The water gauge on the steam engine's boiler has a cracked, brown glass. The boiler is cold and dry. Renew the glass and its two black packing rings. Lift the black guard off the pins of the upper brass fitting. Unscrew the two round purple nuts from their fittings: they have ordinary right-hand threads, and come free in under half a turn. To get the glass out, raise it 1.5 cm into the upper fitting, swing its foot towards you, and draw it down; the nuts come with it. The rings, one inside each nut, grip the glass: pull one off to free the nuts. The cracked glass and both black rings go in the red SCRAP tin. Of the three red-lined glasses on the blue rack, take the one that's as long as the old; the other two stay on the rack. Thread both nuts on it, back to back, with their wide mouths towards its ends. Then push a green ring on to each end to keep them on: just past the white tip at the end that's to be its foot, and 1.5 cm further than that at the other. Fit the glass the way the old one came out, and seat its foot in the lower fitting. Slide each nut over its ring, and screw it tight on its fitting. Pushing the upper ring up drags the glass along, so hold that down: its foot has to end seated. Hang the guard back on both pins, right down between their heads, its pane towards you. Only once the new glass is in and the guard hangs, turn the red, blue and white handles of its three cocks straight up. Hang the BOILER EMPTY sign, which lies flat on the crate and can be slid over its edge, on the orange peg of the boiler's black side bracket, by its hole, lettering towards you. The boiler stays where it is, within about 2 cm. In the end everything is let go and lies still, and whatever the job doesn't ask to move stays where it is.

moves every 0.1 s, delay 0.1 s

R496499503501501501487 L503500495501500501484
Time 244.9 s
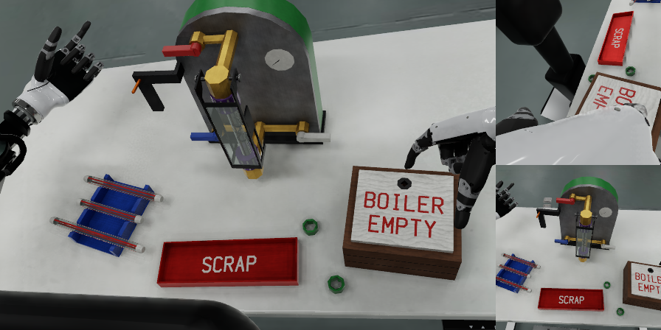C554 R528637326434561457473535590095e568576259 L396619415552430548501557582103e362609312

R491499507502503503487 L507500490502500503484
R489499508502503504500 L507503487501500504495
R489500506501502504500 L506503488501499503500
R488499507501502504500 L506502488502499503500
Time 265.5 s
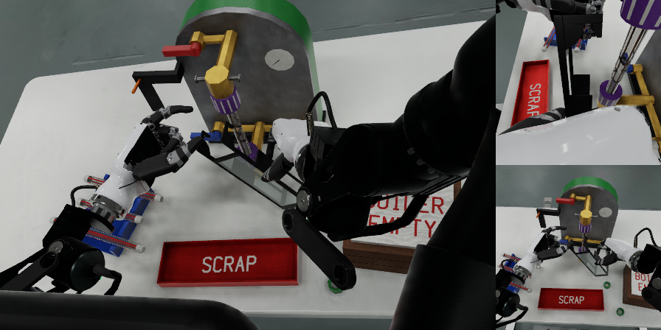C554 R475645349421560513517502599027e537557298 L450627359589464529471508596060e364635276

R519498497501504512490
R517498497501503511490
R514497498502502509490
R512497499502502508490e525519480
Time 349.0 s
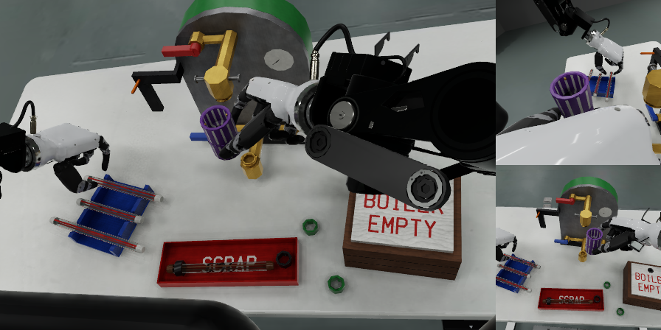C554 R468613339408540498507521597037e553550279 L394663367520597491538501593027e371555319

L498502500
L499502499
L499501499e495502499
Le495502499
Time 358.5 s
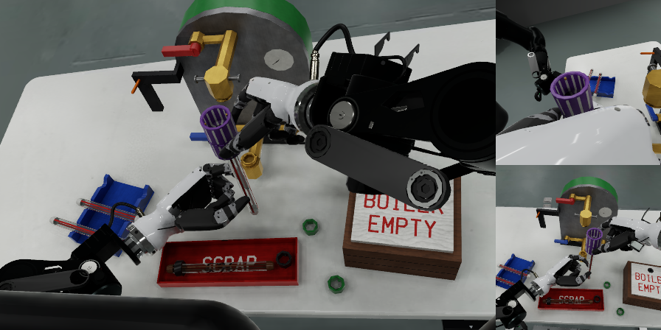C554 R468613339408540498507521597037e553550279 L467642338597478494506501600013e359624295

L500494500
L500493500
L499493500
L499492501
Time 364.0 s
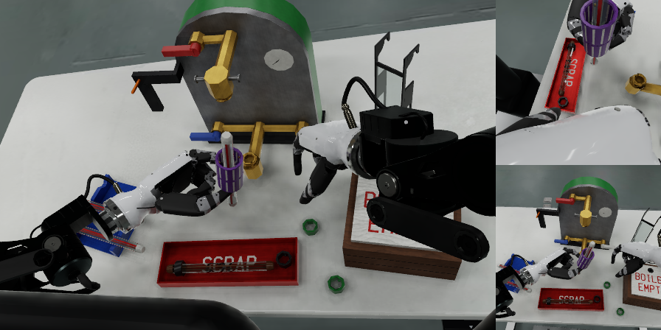C554 R487643337433573486487506599040e554556283 L461642341599500488512500599013e352619295

R503513500502496492500 L493507504501502506491
R503513500503495492500 L493507504501501506491
R502514500503495493500 L493507505501501507491
R503514500503495493500 L493507504501502506491
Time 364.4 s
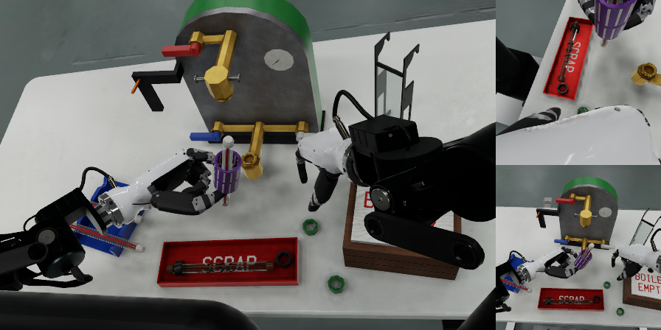C554 R489649337443581485481505598040e551556286 L458645342599509486515500599013e351617296

R502514500503495493500 L496503503501501503491
R502514501503496493500 L498502502
R501514500502496493500
R501514499502495493500
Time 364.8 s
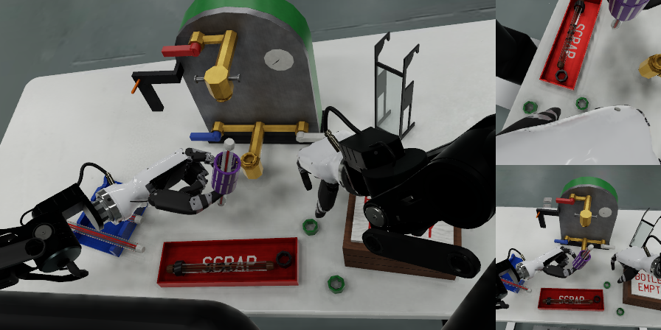C554 R490654337453587485475503597040e548558290 L457646343598511485516500599013e350615297

R500508500502497496500
R500507500501498496500
R501509500502497495500
R501511500502496495500
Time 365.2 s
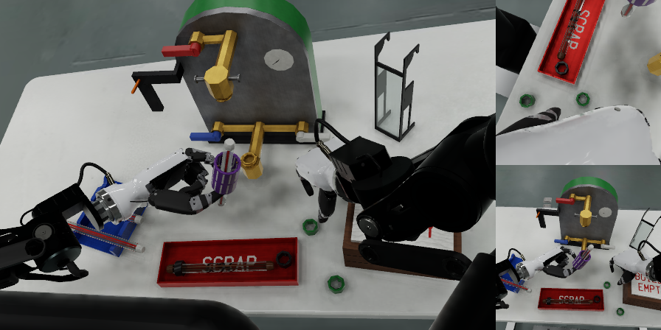C554 R491658337460590485471502596040e545559293 L457646343598512485516500599013e350615297

R500510500501497495500
R500508500502498496500
R500507500502497496500
R500506499501498497500
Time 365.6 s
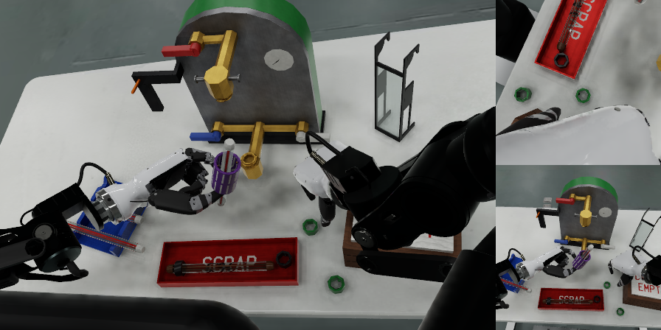C554 R491661337466593486467502594040e543560296 L457646343598512485515500599013e350615297

R500505500501498497500
R500506500501498497500
R500505501
R500505500500499498500e489498507
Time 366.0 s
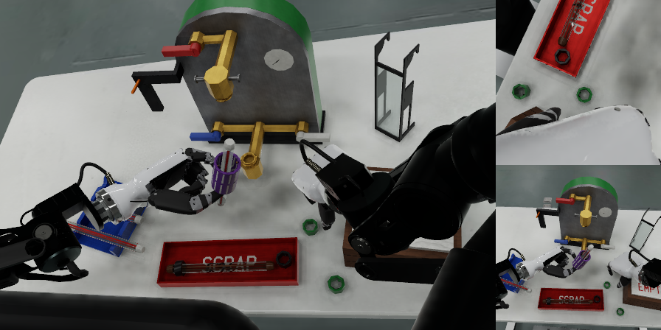C554 R491663337470594486465502594040e540561298 L457646343598512485515500599013e350615297

R500504500501499498500e487496507
R497501502502498498500
R499502502501498498500
R499503501501498498500
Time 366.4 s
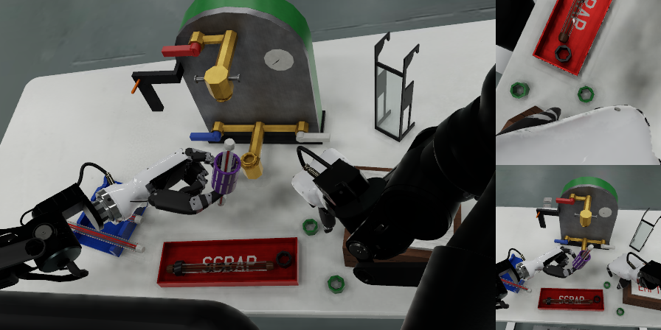C554 R491665337473595487463503593040e537561300 L457646343598512485515500599013e350615297

R500504501
R500504500501499498500
R501504501501499497500e488498506
R500504500e487497506
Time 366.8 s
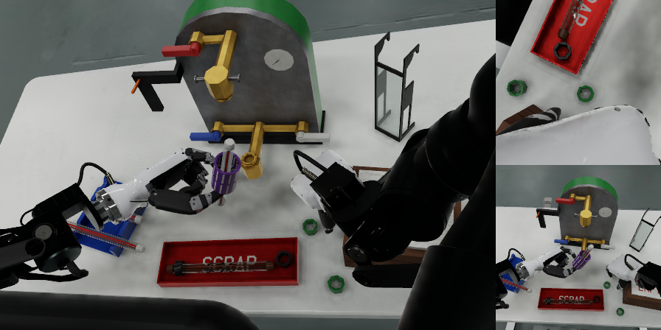C554 R492667337476596487462503593040e535561301 L457646343598512485515500599013e350615297

R497501502502498498500
R499502502501498498500
R499502501
hold
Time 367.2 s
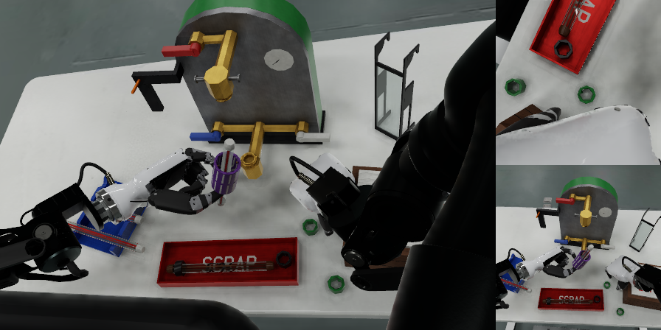C554 R491668337478597487460503592040e532561303 L457646343598512485515500599013e350615297

hold
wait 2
R497502501
R494504501
R492504500
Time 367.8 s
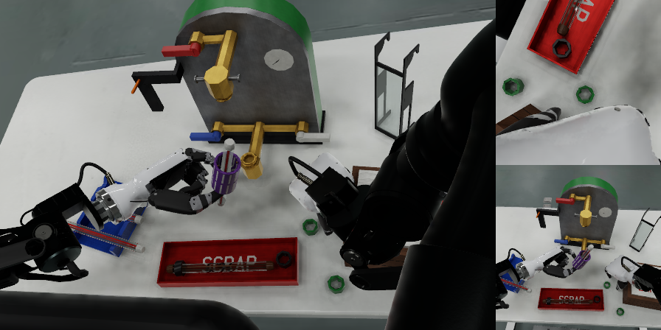C554 R490669338479597488460503592040e531562303 L457646343598512485515500599013e350615297

R493504500
R493504501
R494504501e489502505
R495504500e488501505
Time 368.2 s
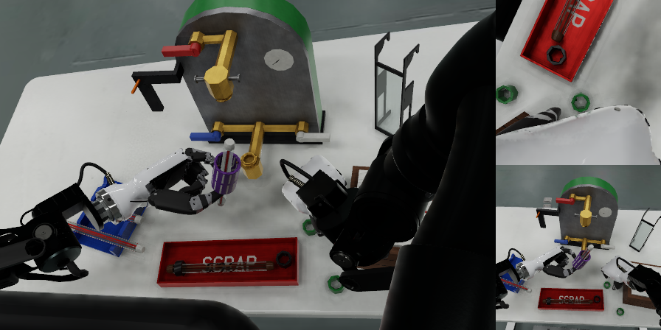C554 R488671338478597487461503592040e529564305 L457646343598512485515500599013e350615297

R494502501
R496501501
R499502501
R499503500
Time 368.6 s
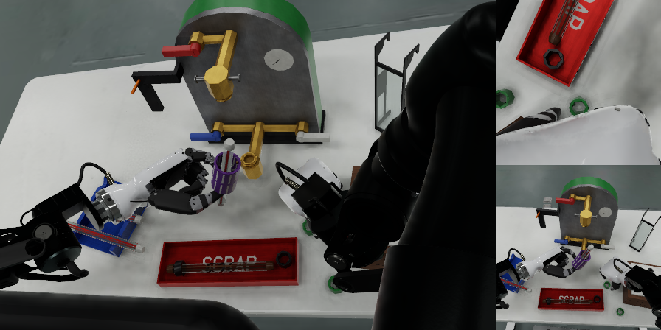C554 R487672338479597488460503592040e527564306 L457646343598512485515500599013e350615297

R499503500
R499503500
R500504500
R500504500
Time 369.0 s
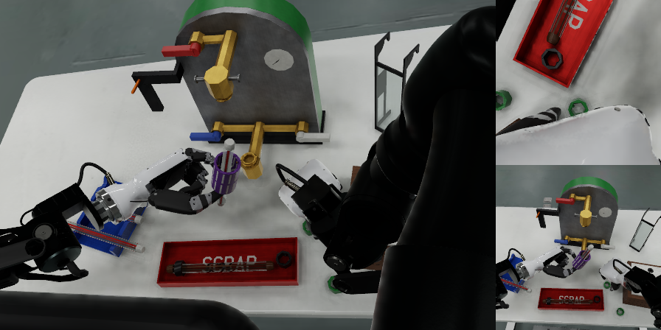C554 R487673338479597488460503592040e526565306 L457646343598512485515500599013e350615297

R500504500
R499503500
R500503500e495502502
R500504500
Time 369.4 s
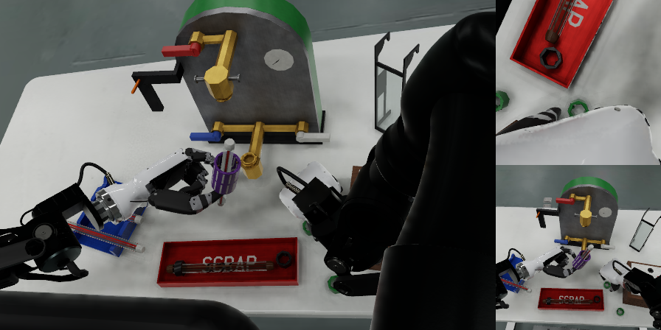C554 R487675338479597487460503592040e526567307 L457646343598512485515500599013e350615297

R499503500
R499502500
hold
hold
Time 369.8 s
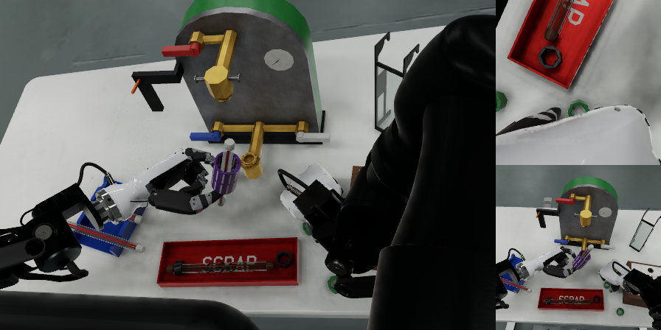C554 R487675338479597487460503592040e525567307 L457646343598512485515500599013e350615297

R499500500501500500472
R499500500501500500472
R499501499500500500489
R500500500500500500489
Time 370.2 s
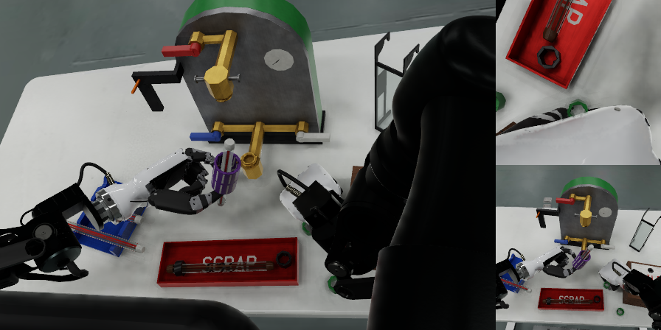C554 R486675338479597488460502592024e525566307 L457646343598512485515500599013e350615297

R500500500500500500489
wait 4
R500485500
R500470500
R500454504502497503490
R500447506503495506490
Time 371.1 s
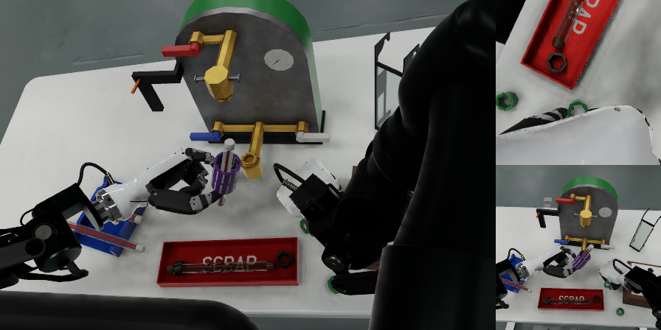C554 R485666336477596486457503590024e528559303 L457646343598512485515500599013e350615297

R500444508505495508490
R499444509505494508490
R498445508504494508490
R497444509505495508490
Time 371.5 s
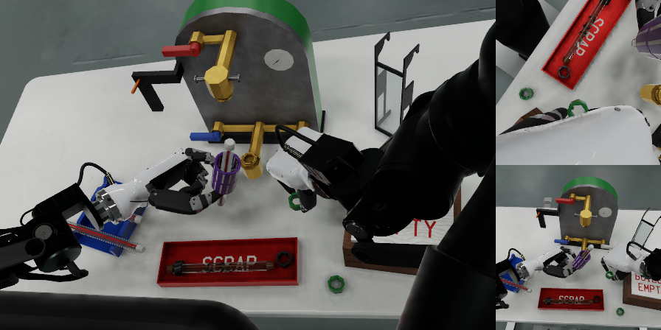C554 R484646337468594486448495586024e537546292 L457646343598512485515500599013e350615297

R494444509505495508490e527483463
R492444508505494508490e525489465
R491446509504495508490
R487447510504495508490
